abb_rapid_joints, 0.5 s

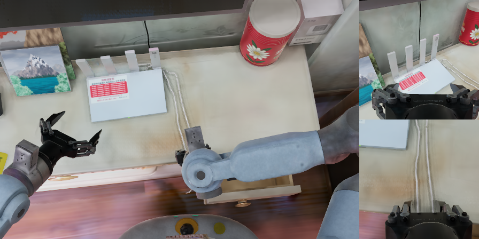R joints 14 60 -79 120 130 1 75, 350 -28 371, 33 6 -94, 17 -99 0, 48. L joints 134 -15 -85 -136 -74 25 -5, 401 237 558, 68 -39 -62, -50 -87 0, 103. Camera 122 14 1558, 26 -1 -97, -5 -100 0
T_ROB_R: MoveAbsJ [14.0,59.5,-79.4,119.7,130.0,1.5,74.7], vmax, fine, tool0;
T_ROB_R: g_MoveTo 48.5;
T_ROB_L: MoveAbsJ [134.1,-15.4,-85.4,-135.9,-73.9,25.0,-4.9], vmax, fine, tool0;
T_ROB_L: g_MoveTo 103.2;

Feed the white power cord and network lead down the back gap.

T_ROB_R: MoveAbsJ [13.9,59.5,-79.5,119.5,129.9,1.4,74.3], vmax, fine, tool0;
T_ROB_R: g_MoveTo 6.4;
T_ROB_L: g_MoveTo 103.6;
